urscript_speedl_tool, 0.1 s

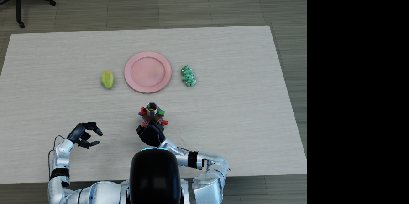R -30 977 279, -16 93 33, -93 -25 25, 13, tips -51 72 118, -48 92 125, -62 41 42. L -238 942 229, 87 47 -16, 17 2 98, 22, tips 6 72 131, 6 99 128, 45 43 58. Camera 1082, -1 92 38, 100 1 0

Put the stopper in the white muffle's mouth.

speedl(in_tool([-0.001, -0.005, 0.000, 0.00, 0.00, 0.00]), a=5) # right
rq_move(195) # right
set_thumb([-0.001, -0.010, 0.002]) # right
set_index([0.000, 0.000, 0.000]) # right
set_middle([0.000, 0.000, 0.000]) # right
speedl(in_tool([0.000, 0.000, 0.000, 0.00, 0.00, 0.00]), a=5) # left
rq_move(180) # left
set_thumb([0.000, 0.000, 0.000]) # left
set_index([0.000, 0.000, 0.000]) # left
set_middle([0.000, 0.000, 0.000]) # left
